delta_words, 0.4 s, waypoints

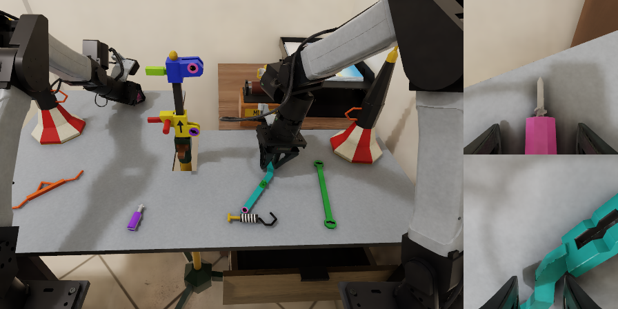R 102 456 489, -21 98 -2, 95 21 23, 33. L -302 460 799, 27 64 72, 94 0 -35, 54. Camera 465, 2 66 75, 100 -3 0

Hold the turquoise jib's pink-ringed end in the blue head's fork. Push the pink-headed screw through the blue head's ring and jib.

R right 0 cw 1 close 4 L down 2 near 1 tipnear 1 close 3
